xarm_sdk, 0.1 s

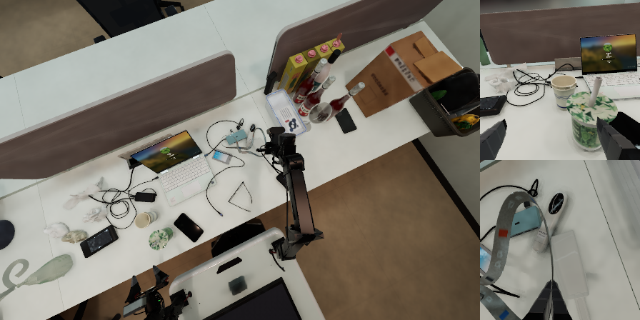R 533 -459 146, 58 5 -82, -30 -92 -27, 0. L 244 302 154, 100 -1 -5, -1 -100 -4, 88. Camera 414 -252 847, 15 -7 -99, -43 -90 0
right.set_servo_cartesian([532.8, -459.1, 146.4, -161.6, -30.7, -27.6])
right.set_gripper_position(3)
left.set_servo_cartesian([244.0, 301.7, 154.4, -139.1, -86.1, -41.4])
left.set_gripper_position(850)

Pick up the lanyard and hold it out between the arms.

right.set_servo_cartesian([528.0, -420.8, 154.2, -162.1, -28.7, -16.7])
right.set_gripper_position(0)
left.set_servo_cartesian([246.3, 302.3, 164.1, -151.1, -83.7, -29.5])
left.set_gripper_position(461)
